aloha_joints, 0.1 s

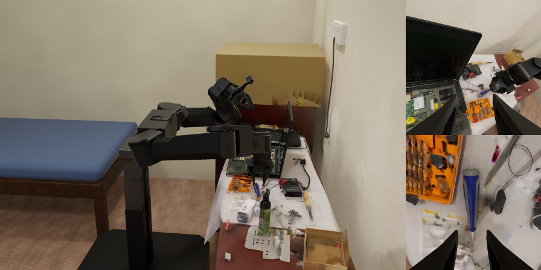R joints -110 32 115 -94 -94 40 70, 536 -131 59, 0 1 -100, 99 13 0, 36. L joints 80 -40 -33 137 71 78 -87, 489 149 289, 71 -56 -42, -35 -81 47, 44. Torso joints 200. Base. Camera 502 -1645 807, -12 93 -34, 99 12 0
[1.388, -0.692, -0.582, 2.388, 1.243, 1.360, -1.523, 0.44, -1.924, 0.563, 2.011, -1.636, -1.641, 0.699, 1.227, 0.36, 0.200, 0.000, 0.000, 0.000]

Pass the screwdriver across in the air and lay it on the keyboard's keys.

[1.388, -0.692, -0.582, 2.388, 1.243, 1.360, -1.523, 0.45, -1.917, 0.560, 2.012, -1.636, -1.641, 0.699, 1.227, 0.36, 0.200, 0.000, 0.000, 0.000]
